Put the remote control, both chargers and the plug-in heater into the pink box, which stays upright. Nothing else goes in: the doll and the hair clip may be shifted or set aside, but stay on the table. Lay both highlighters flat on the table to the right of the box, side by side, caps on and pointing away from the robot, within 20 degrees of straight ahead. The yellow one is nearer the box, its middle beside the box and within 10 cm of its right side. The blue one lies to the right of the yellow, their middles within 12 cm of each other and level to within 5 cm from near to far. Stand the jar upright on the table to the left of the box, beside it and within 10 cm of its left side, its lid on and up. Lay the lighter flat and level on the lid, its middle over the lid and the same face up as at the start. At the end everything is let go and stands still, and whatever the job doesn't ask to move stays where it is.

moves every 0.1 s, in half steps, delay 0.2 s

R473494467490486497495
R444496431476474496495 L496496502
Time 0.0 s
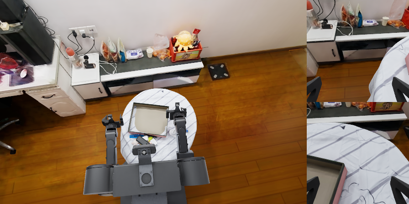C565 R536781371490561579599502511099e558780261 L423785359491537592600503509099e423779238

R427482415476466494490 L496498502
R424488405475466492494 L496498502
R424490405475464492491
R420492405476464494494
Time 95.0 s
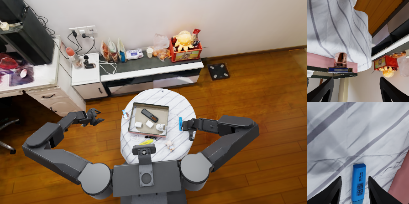C565 R556796339468595506405468500037e615696310 L402783356555577533448500586064e360692289

R398438455496528502500
R365464458498538502500
R343482458498534502505
R350496443492536499505
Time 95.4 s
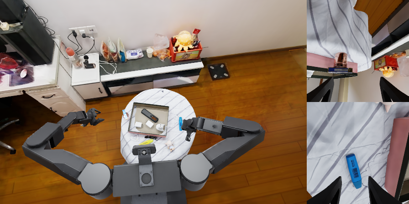C565 R541787332475596513409472532038e612700311 L402783356555577533448500586064e360692289

R363494458494542499500
R366496466494544497500e405604552
R377502465494546495500e395596547
R373506459492548497500
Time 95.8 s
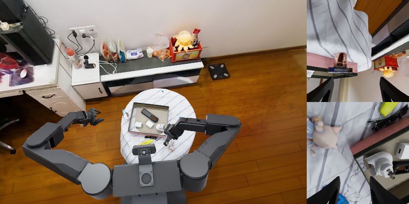C565 R518785323482597514422477559041e598716322 L402783356555577533448500586064e360692289

R376504451490544495505
R374506449490544495505
R386504452490540497500e359524546
R401502457490534497500e358472564
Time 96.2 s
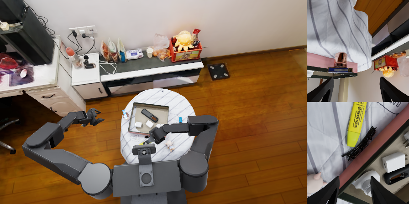C565 R494785316491598515450483585045e575730330 L402783356555577533448500586064e360692289

R455496492505510492500
R483496509506498497500
R505504507
R505506507
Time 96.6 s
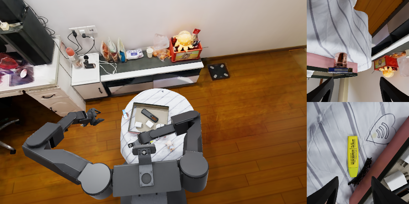C565 R481785310493599511463487592045e557731337 L402783356555577533448500586064e360692289

R506504505
R506504505
R506502505
R504500504
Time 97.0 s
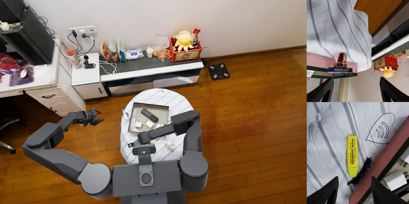C565 R481785310494599511463487592045e557731337 L402783356555577533448500586064e360692289

hold
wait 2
R502524500
R502548500
R506566505e490498503
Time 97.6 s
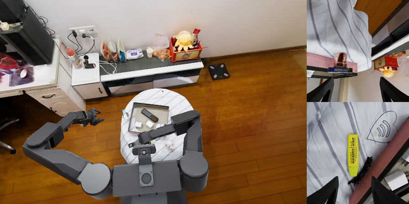C565 R481786310494599512462487592045e557732336 L402783356555577533448500586064e360692289

R506572501e484496505
R505562508
R494550518
R491546509
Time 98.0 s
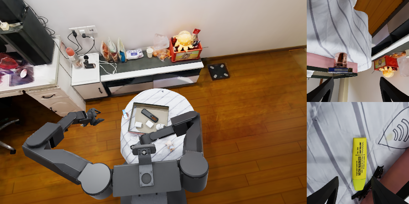C565 R483800310495599510463489592045e556733336 L402783356555577533448500586064e360692289

R490546503e474502504
R491530493e476500504
R492508497
R492500497
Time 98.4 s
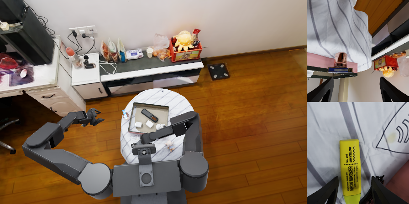C565 R483808312495599511463488592045e554733336 L402783356555577533448500586064e360692289

R492500497
R492500497
R492500497
R492500497
R492500497
R492500497
R492500497
R492500497
R492500497
R492500497
R492500497500500502460
R492500497500500502460
R494498499500500502468
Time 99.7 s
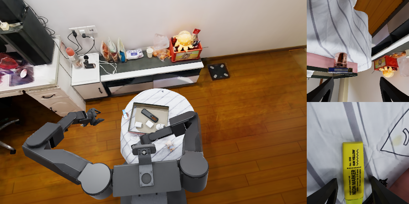C565 R483808312495599511463488592032e553733336 L402783356555577533448500586064e360692289

R494496497500500502475
R494496499502500502475
R494496499500500500475
R495472492
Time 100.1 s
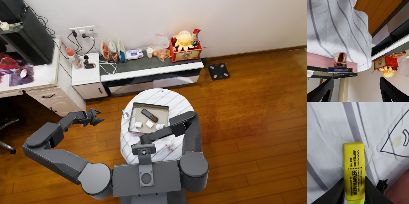C565 R483808312495599511464488592026e553733336 L402783356555577533448500586064e360692289

R495448484
R494416475
R491394483499498506490e495438530
R491400491501498508490e487428535
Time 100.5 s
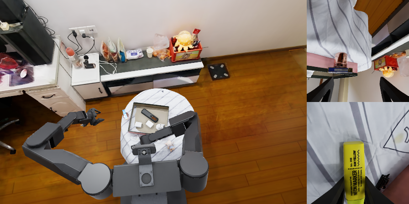C565 R484802309498599511464490593026e552730338 L402783356555577533448500586064e360692289

R494416495504494504490
R495456484500494502490
R493482485498496504490e493488505
R495490492e494490503
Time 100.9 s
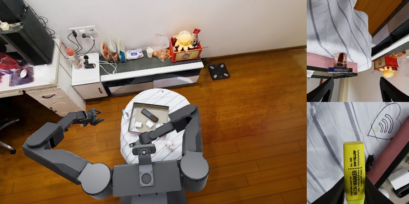C565 R483788310497599513464487592026e552721342 L402783356555577533448500586064e360692289

R497492492
R497492494
R497492494
R498494496
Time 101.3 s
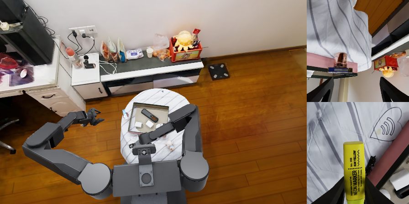C565 R483787309496599512464488593026e551721342 L402783356555577533448500586064e360692289

R500496498
hold
hold
hold
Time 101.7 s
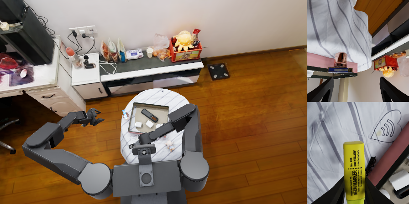C565 R482787308495599511464488592026e552718343 L402783356555577533448500586064e360692289

hold
R532498523500478500490
R566494546500458500490
R603494583506458497490
R611496588506456497490
R605502582504454496490
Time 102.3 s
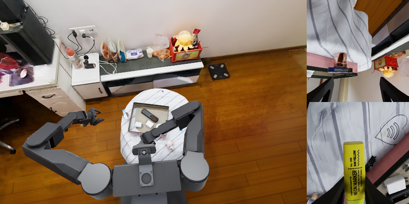C565 R491785313490599507439488578026e559709343 L402783356555577533448500586064e360692289

R605502586506456497490
R607502588507456495490e596462464
R607502584505456494490e596480458
R595502585502460502490
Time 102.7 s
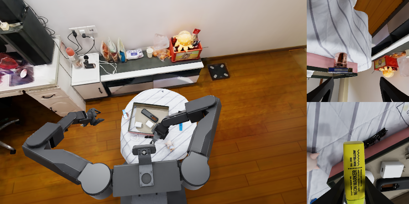C565 R511784325489599504411488545026e576694340 L402783356555577533448500586064e360692289

R600504575502458498490
R600504573504458496490
R602512569502458496490
R577544539499478494490e534518477
